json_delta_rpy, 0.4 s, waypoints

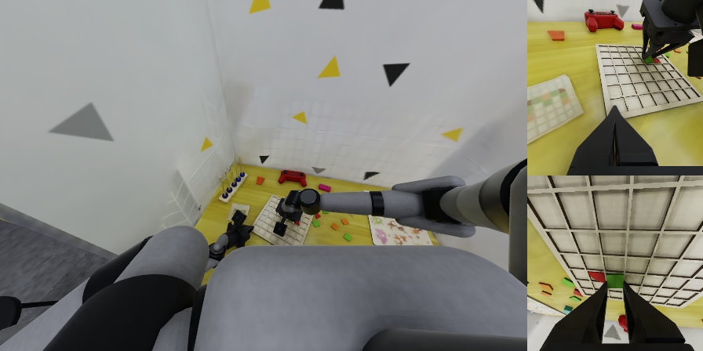R 388 -63 27, 14 -23 -96, 52 85 -13, 23. L 336 112 21, 58 -65 -49, -68 -72 15, 0. Base. Camera 63 61 626, 69 0 -72, 0 -100 0

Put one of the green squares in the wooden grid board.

{"right": {"position": {"x": 1.1, "y": 1.3, "z": -0.1}, "rotation": {"roll": -0.1, "pitch": -0.1, "yaw": -0.1}, "grip": 0.41}, "left": {"position": {"x": -1.1, "y": 0.9, "z": -1.9}, "rotation": {"roll": 0.7, "pitch": 0.3, "yaw": 0.0}}, "base": {"forward": -0.2, "left": 0.0, "turn_left": 0.0}}
